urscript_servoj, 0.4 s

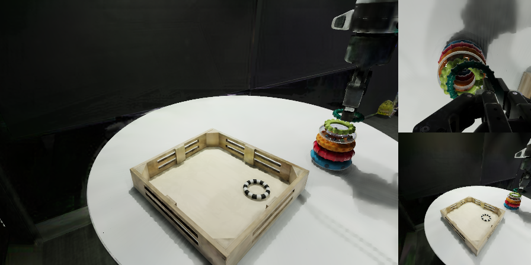R joints 17 -2 -13 -131 -1 129 -17, 510 39 156, 0 1 -100, -38 92 1, 11. Camera 281 549 376, 77 -42 -49, -50 -86 -4
servoj([0.3052, -0.0296, -0.2326, -2.2797, -0.0131, 2.2490, -0.3017])
rq_move(222)

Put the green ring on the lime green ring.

servoj([0.2997, 0.0172, -0.2373, -2.2413, -0.0209, 2.2547, -0.3051])
rq_move(254)
